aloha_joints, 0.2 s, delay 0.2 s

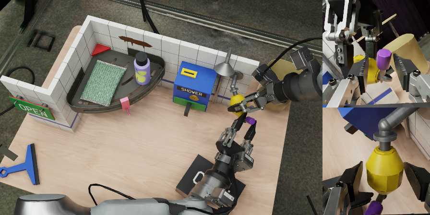R joints 42 67 -109 75 107 -25 -34, 533 13 154, -3 56 -83, 81 -46 -35, 59. L joints 47 -65 43 -94 0 7 -56, 498 -26 162, 98 -20 6, -15 -85 -50, 34. Camera 83 78 994, 41 14 -90, 32 -95 0
[0.817, -1.129, 0.747, -1.647, -0.005, 0.129, -0.983, 0.34, 0.726, 1.172, -1.895, 1.307, 1.867, -0.439, -0.586, 0.59]

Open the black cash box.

[0.913, -0.988, 0.800, -1.793, 0.027, 0.111, -1.008, 0.00, 0.838, 1.096, -1.918, 1.356, 1.837, -0.485, -0.661, 0.60]
